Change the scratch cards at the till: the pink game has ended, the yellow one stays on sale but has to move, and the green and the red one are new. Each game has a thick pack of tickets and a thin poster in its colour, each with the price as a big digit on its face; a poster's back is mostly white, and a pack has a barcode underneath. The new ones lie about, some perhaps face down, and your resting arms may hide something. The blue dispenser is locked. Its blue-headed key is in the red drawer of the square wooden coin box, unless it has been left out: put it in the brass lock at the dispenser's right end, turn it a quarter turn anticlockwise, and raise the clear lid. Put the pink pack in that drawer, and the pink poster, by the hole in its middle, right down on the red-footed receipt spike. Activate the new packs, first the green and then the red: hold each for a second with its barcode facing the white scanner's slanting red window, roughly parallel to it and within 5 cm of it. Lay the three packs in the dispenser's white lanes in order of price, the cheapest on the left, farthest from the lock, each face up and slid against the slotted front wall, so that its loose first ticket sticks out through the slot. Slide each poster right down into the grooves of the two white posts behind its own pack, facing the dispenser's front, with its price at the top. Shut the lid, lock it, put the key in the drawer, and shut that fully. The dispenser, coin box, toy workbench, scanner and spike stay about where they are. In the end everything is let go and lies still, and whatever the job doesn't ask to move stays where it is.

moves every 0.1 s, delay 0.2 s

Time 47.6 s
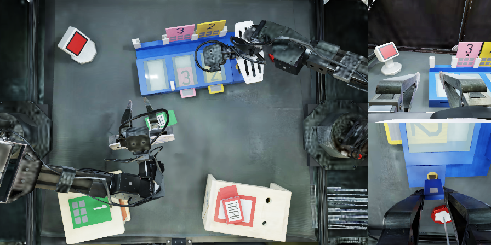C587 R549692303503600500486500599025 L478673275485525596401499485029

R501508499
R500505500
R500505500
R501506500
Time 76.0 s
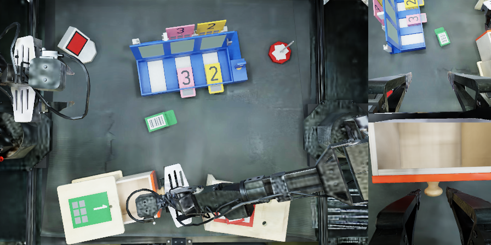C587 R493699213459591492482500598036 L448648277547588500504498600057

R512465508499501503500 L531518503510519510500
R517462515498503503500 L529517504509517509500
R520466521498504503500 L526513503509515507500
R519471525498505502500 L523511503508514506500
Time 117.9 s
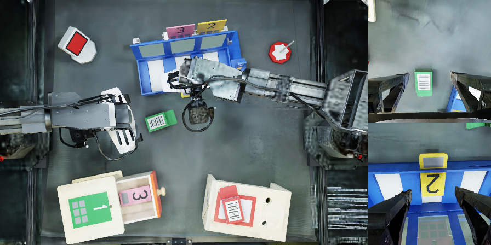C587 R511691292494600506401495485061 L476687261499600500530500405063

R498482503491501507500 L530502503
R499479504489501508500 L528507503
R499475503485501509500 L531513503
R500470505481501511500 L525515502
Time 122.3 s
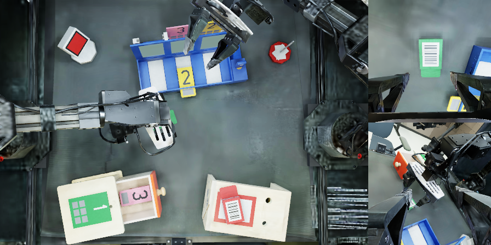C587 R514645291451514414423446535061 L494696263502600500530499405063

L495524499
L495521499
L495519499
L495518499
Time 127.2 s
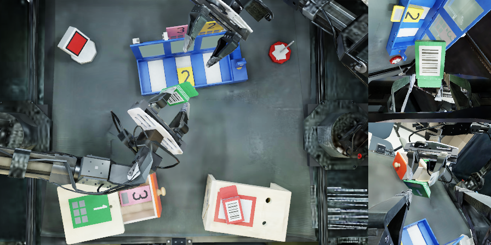C587 R513645292451513414423447535061 L506657276541543581562552441044

L512468503518499489490
L510472501514500491490
L510476500512500492490
L509478499511500493490
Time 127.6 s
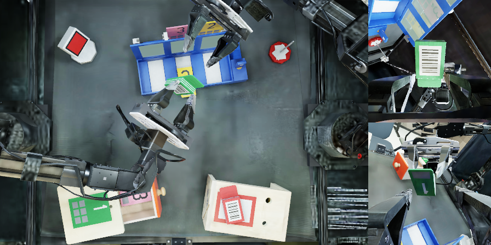C587 R513645292451513414423447535061 L509648279542520589569556455044

L508480500510500494490
L506482499508501495490
L506485498506501495490
L505487499505500496490
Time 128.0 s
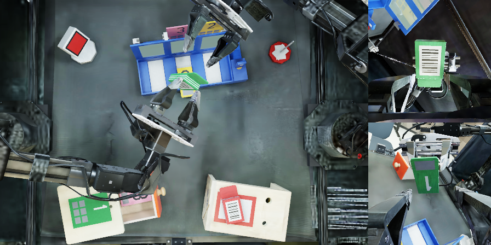C587 R513645292451513414423447535061 L511645279542510590572557460044

L505488499505500496490
L504486500505500496490
L504485501506500496490
L504487501505500496490
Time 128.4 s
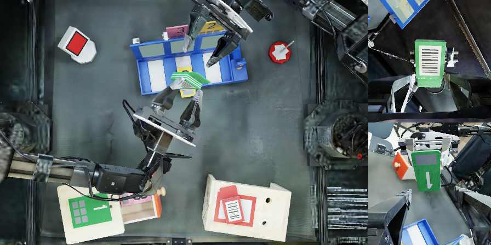C587 R513645292451513414423447535061 L511643279542505590574556463044

L503490501503500497490
L503492500
L502493500
L502492500
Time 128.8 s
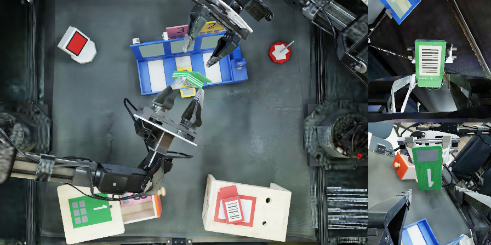C587 R513645292451513414423447535061 L512642280542501591575556464044

L502492500
L502493500
L501496500
L500498501
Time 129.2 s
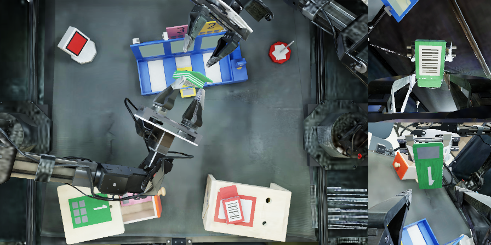C587 R513645292451513414423447535061 L512640279543500591575556465044

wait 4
R500500497
R499500495501500501500
R496501489
R495500483502499501500
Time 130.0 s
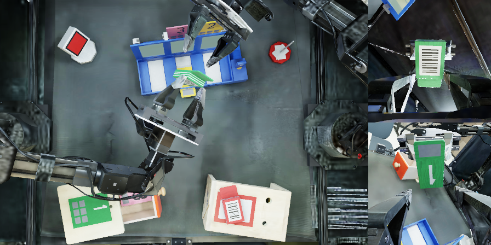C587 R513645292451514414423447536061 L512640280542500591576555465044

R493499479
R493498478502498502500
R494498482
R496498485
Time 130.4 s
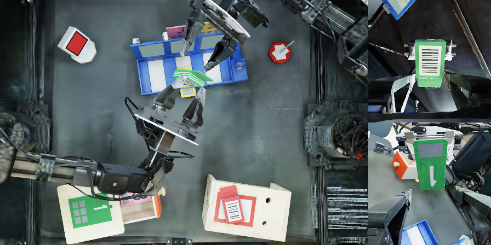C587 R511646289451515414423446535061 L512640280542500591576555465044

R496498487
R496498487
R497498487
R498497488
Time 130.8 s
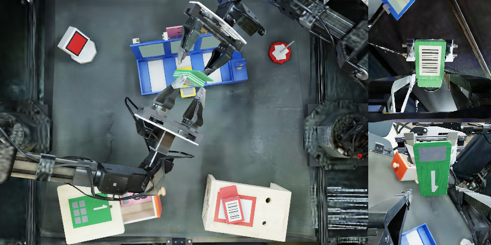C587 R510647286451515414423446535061 L512640280542500591576555465044

R498497489
R497498489
R498498490
R499497491
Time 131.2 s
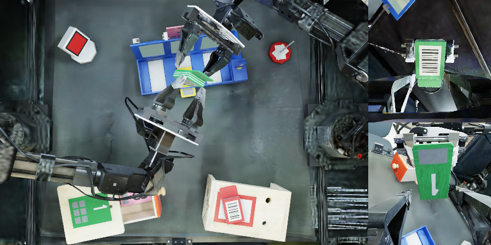C587 R509647284451515414423446535061 L512640280542500591576555465044

R500497493
R500496493
R500496493
R500498494
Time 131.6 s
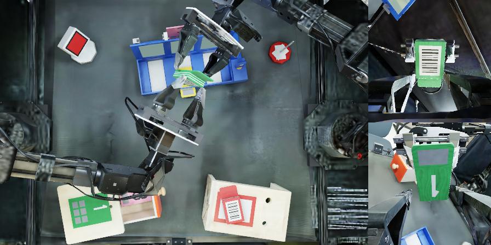C587 R509647283451515414424446535061 L512640280542500591576555465044

R500499497
hold
R500499500500500500470
R500499500500500500470
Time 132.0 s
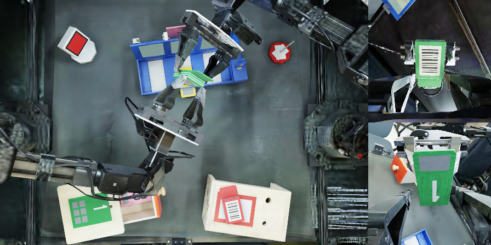C587 R509646282451515414424445534056 L512640280542500591576555465044

R500500500500500500482
R501500500500500500489
R501500500500500500489
R501500500500500500489
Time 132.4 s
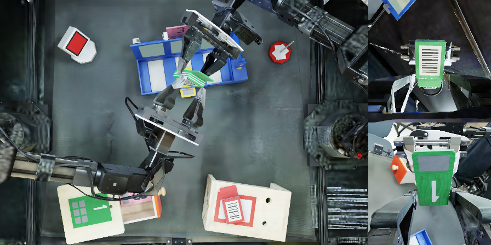C587 R509646282451515414424445534044 L513640280543500590576555465044

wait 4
L500500500500500500520
L500499500500500500520
L500500500500500500514
hold
hold
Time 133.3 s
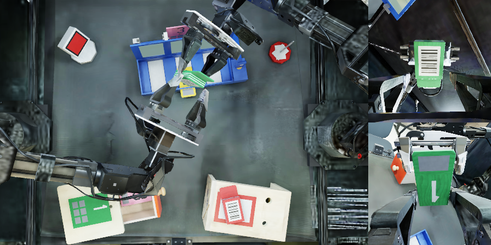C587 R509646282451514414424445534044 L512640280543500591576555465062

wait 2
L498500495
L495500489
L489500477499500500500
L485500466498500500500
R495499502502502499490 L484500464493499500500
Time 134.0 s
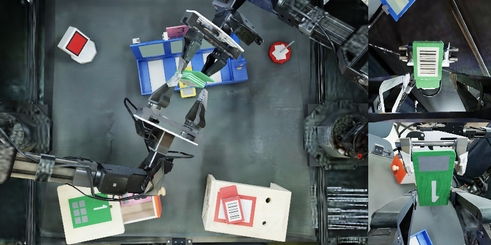C587 R509646282451514414424445534044 L511640278541500591576555466062

R491498504504504499490 L485499468489497500500
R482495508508509498490 L488498476484494499500
R475493510512513498490 L490497482480493499500
R469492512515516498490 L492497484478493498500
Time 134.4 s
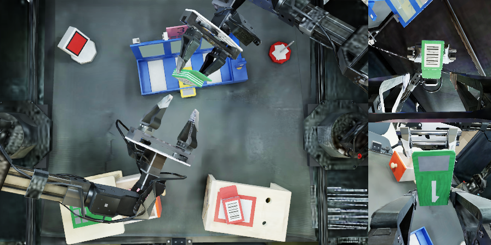C587 R507646283447519417425445536044 L506641267537510592577552463062

R467492513516516498490 L492497484478493498500
R466495513516517498490 L492498483478493498500
R465497514516517498490 L493497481477493498500
R465499515516518498490 L493497482477493499500
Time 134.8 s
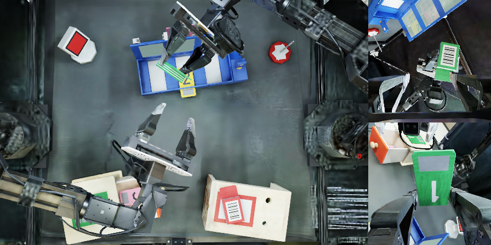C587 R495646288432536436431440539043 L503642263527536589582540459062

R465499516516518499490 L493496482477493499500
R466502515517517499490 L493497482477493498500
R466503516517517499490 L493497483477493498500
R466505516516518499490 L492497485477492498500
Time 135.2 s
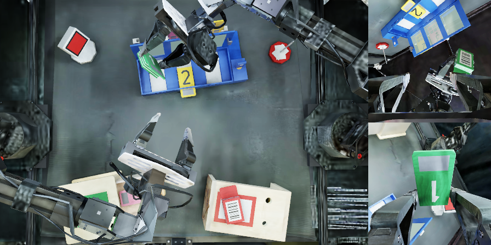C587 R485648293424547456436435541043 L501643258520556581586530458062

R465506516516518499490 L493496486477492498500
R465511516517518499490 L493496486477492498500
R464517517517518498490 L493496485477492498500
R464521517517517498490 L493496485477492497500
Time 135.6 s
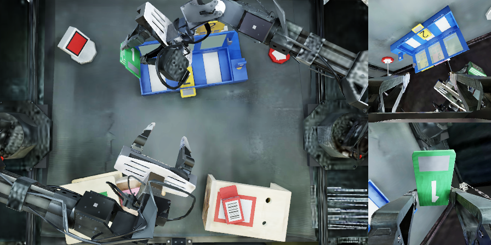C587 R472652298418556486444428540043 L498644253512577563590518461062

R464523517517517498490 L493495484477492497500
R465523518517516499490 L493495484477492497500
R466523516517515499490 L493495484476491498500
R468522515517514499490 L493496484476491498500
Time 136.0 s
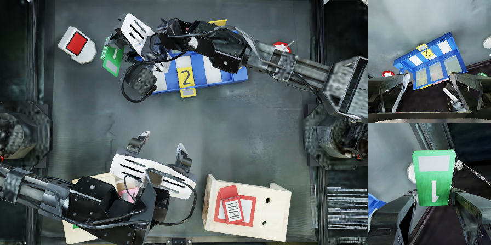C587 R463660303420560510448424539043 L496645249508589545594509466062

R469522514517513499490 L494495484476492497500
R468522513518511499490 L494495483477492497500
R468523513518511499490 L494494483478492497500
R477516510514507500490 L496496487484495498500
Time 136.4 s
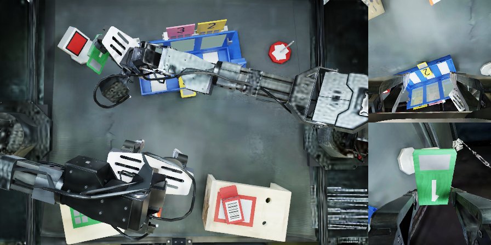C587 R452672308427558537453419536043 L493645244506598518597499477062

R478515509513507500490 L495497486483495498500
R476516511513509500490 L494499484481494499500
R481512508510507500490 L495498488485495499500
R484508502507504501490 L495498487484494499500
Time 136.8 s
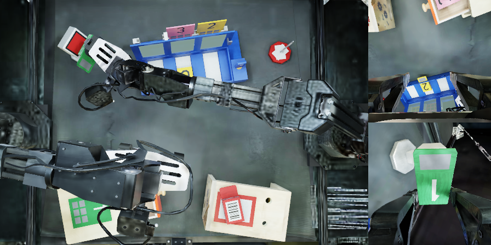C587 R446679311433554551455416530043 L492645241506600502598494483062

R486502502506504502490 L494499485481493499500
R490500503504503502490 L493498482477492499500
R493495500503501502490 L493498483476492499500
R495491500502499503490 L493497481476492499500
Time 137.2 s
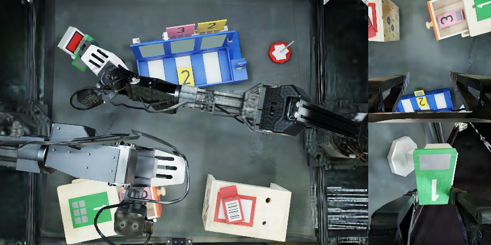C587 R443684312437552558455415527043 L490645238507598483599491493062

R496492500502499503490 L493497481476491499500
R495492498 L493497481477491499500
R496493498 L495497482479492499500
R497494499 L496496485483494499500
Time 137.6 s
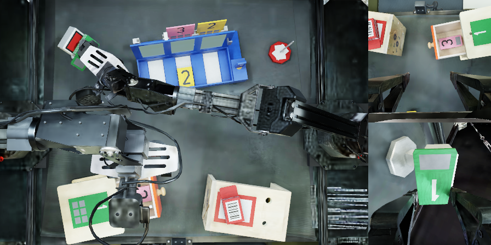C587 R442684313436550558456414526043 L487646233512590457599490506062

R497494499 L497496487486495499500
R498495499 L497497488487496499500
R499496499 L497497488487496499500
R499496500 L498497489488497499500
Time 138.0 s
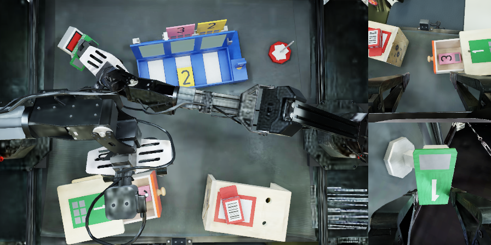C587 R442683312436550558456414526043 L486646230515583447599491513062

R499497500 L499496490489497499500
L499496491490497499500
L499496493492498499500
L500496494495499499500
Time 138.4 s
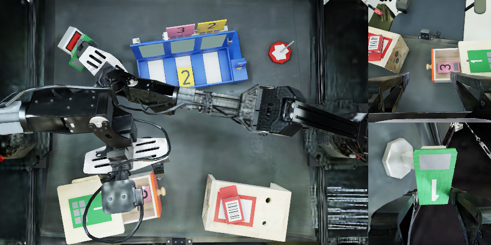C587 R441682312435549558457413525043 L485646228517577438598493518062

L501496495497499499500
L501497495497499499500
L501497495
L501497495
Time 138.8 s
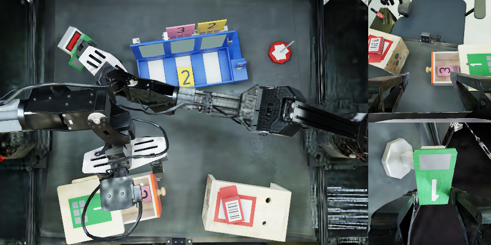C587 R441682312435549558457413525043 L485645227518576437598493519062

L500497497
L500498498
hold
hold
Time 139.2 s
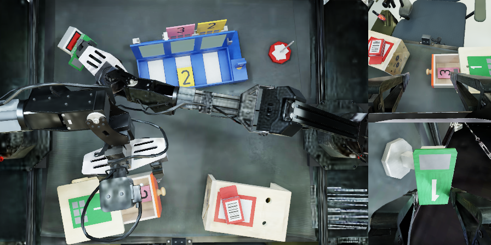C587 R441682312435549558457413525043 L485645227519574436598492520062

hold
R504495498
R507488496
R510471494
R511452493
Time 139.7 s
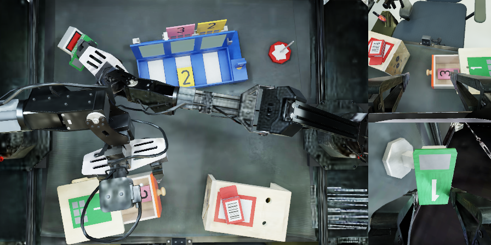C587 R442683312436550558456414525043 L485645226519574435598492520062

R515447493499499498490
R519451493498498496490
R528466491497496492490
R536479490497494488490
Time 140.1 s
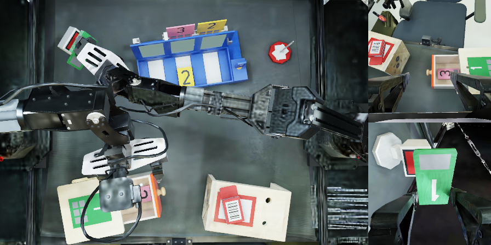C587 R447665309436552557453415524043 L485645226519574435598492520062

R531491494497495490490
R533497493496494489490
R539502494496493486490
R534501498497495488490
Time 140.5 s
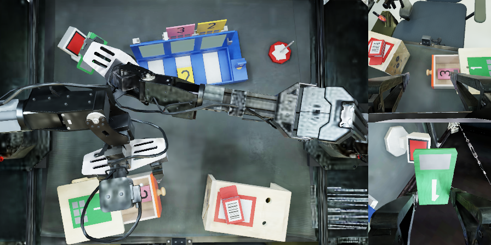C587 R456661304438560550441422522043 L485645226519574435598492520062

R535501498496494486490
R538506497496492483490
R540508496495491481490
R539509496495491480490
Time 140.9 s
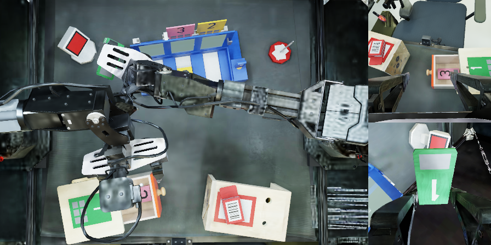C587 R467661301445572542426434516043 L485645226519574435598492520062

R536513498494491480490
R533515498495491479490
R528517500495491480490
R523516501495491480490
